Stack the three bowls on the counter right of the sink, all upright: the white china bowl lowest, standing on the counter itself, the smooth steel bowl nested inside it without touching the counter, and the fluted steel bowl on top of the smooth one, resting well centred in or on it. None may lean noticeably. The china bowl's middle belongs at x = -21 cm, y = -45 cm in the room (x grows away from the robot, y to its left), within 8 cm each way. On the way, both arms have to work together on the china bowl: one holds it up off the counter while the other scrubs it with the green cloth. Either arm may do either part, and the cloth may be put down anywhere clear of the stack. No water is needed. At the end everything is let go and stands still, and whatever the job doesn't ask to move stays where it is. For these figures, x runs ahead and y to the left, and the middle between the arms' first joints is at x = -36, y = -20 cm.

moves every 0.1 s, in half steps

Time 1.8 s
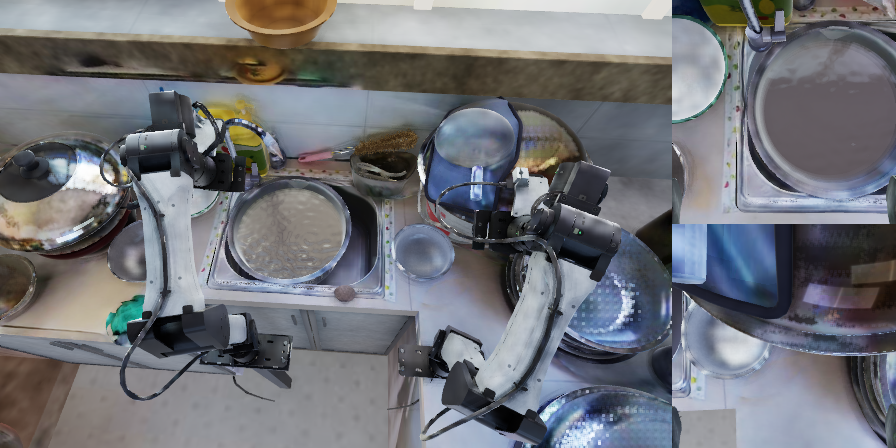C561 R576649330505587549600499491098 L438649361503587549600501493098

R469512491501490498500 L480512487497498500500
R437526484502478497500 L460524476496496499500
R405532479510466490500 L431538459494494501500
R392532479520462485500 L417538448497496500500
R392534489525464484500 L410538443500500500500
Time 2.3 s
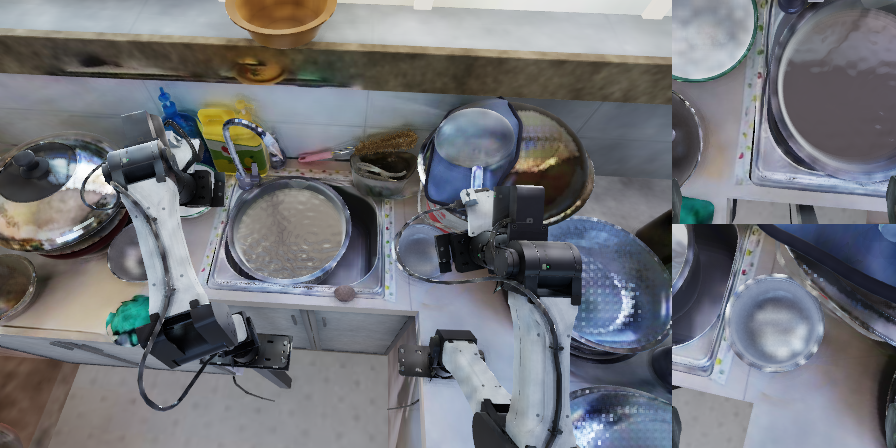C561 R556656326493584554597493523098 L425659353499591541600499504098

R400532501528472484500 L409540447500504500500
R408534514528478484500 L411542451502506501500
R413534521529482482500 L413544452502508501500
R415536528529482482500 L416550452500508500500
R411540532529476479500 L414556454498506499500
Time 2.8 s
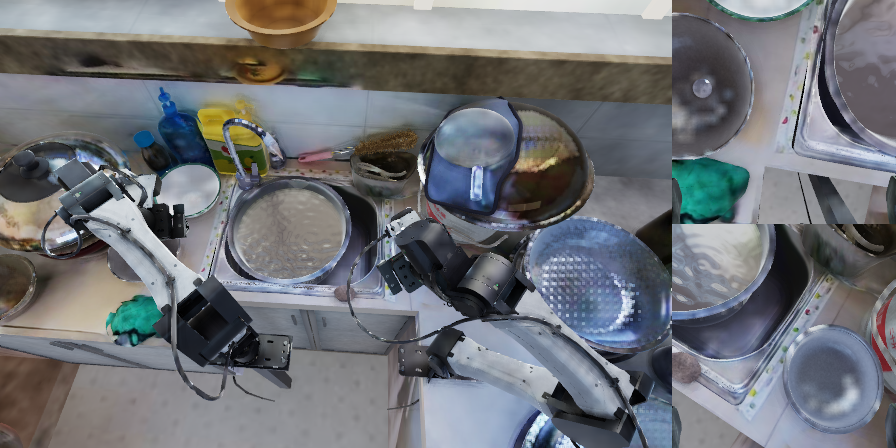C561 R531665328482575563583477551098 L405670339498593536599497513098

R405546537526470477493 L414562451496504499495
R402550538524464476493 L415562449496502499495
R397550541523456477493 L418564446494500498493
R393552543521452476500 L419568444493498499495
R389552545521446476494 L420572443491496498492
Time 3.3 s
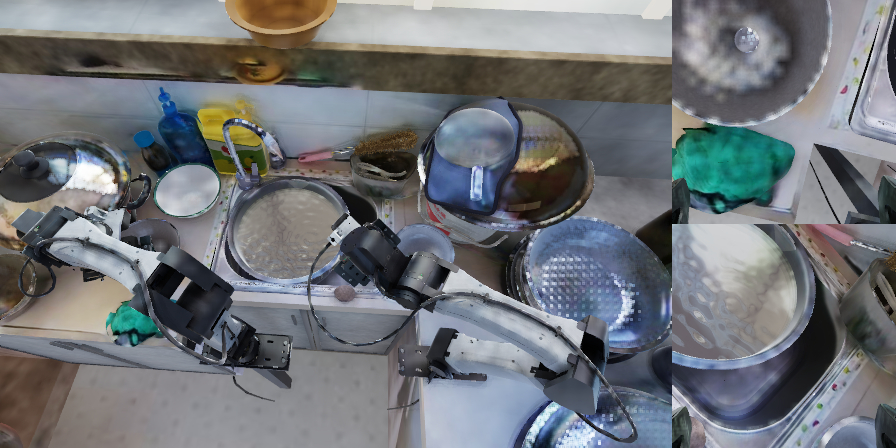C561 R507676338472567569566461564087 L387685327500596529598494521089

R380552543520442478500 L421574438488494499494
R377552541520440478494 L426570442487494500492
R374552541522438479500 L432564444489494501494
R373548543523438480494 L450538466493498505500
R372542547524438483500 L465516483498500509500
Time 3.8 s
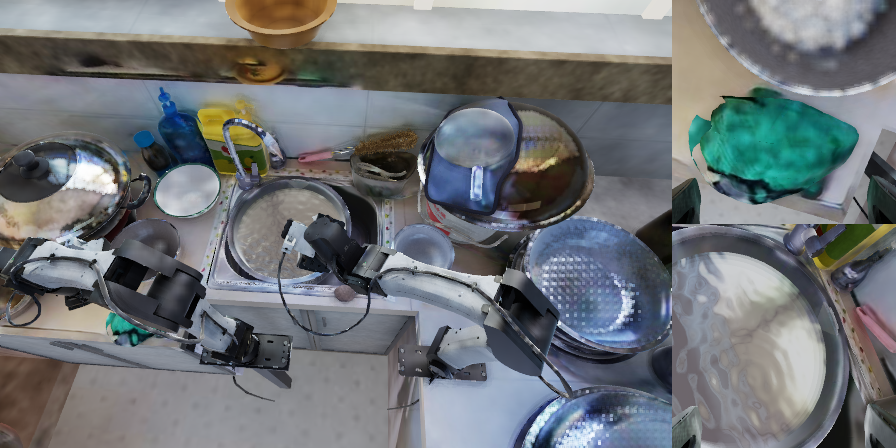C561 R481688348454561565535446576077 L374697317499598522596495528080

R365528549525438487494 L480502497501504508500
R354506554531438493500 L488500499502502507500
R350498555534438496494 L491500498
R351502554534438496500 L492498497
R353504555534440496494 L491496498
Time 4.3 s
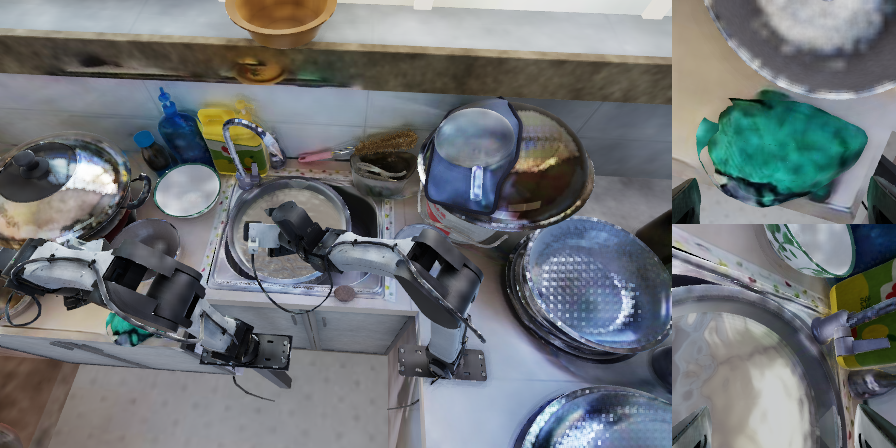C561 R453697360436555554503432573068 L373698317497598522596496528080

R354502554535440497500 L491496498
R354500554536442500495 L493496499
R356498555536444500500 L496498499
R382506540528452497500
R411516527519458492500
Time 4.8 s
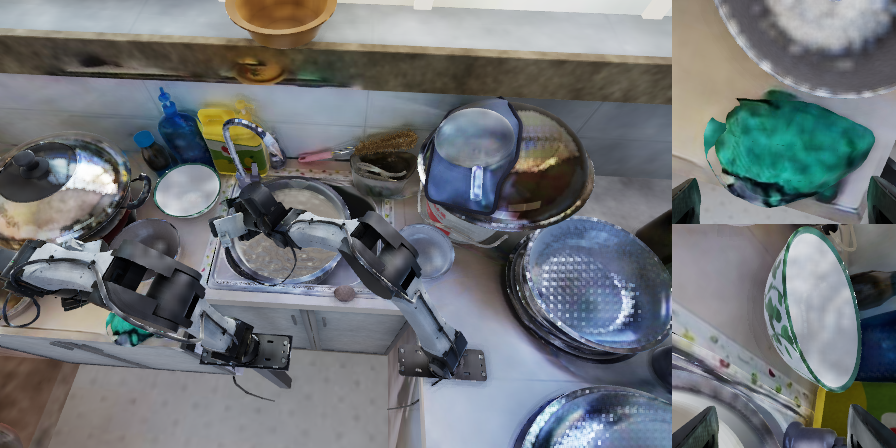C561 R427703371423550540478421558062 L372698316496597522596498527080

R447508512512472494500
R470492509510482500500
R485484506505490504500
R488480509503494505500
R491486508
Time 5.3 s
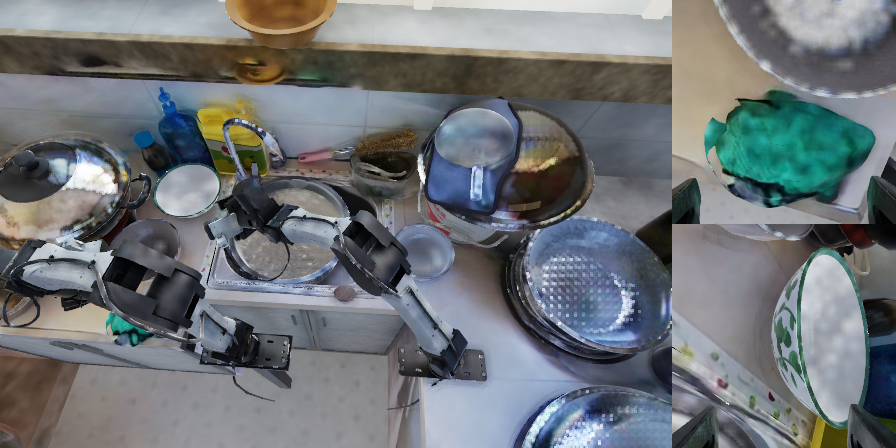C561 R423705372421551534471420553062 L372698317496597522596498527080

R491486508
R492490507
R495496503
hold
R500504500
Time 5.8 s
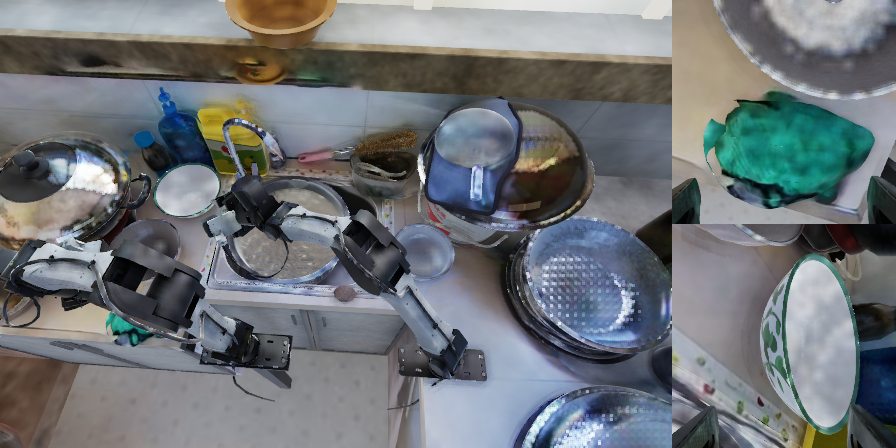C561 R422703373420549534472419552062 L372698317496597523596498527080

hold
hold
hold
R466506511500500503500 L512518484494484495492
R430512524501500506500 L525536468489468489492
R413530526 L529556454484450485487
